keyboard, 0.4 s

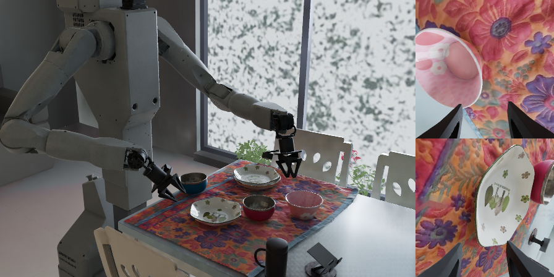R -106 816 1622, 72 70 -3, 70 -72 -3, 44. L 324 782 1729, 13 93 -33, -35 36 87, 44. Base. Head 0 56. Camera 908, 0 34 94, 100 0 0

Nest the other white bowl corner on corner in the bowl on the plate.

R> d4 f27 s6 e1 j2
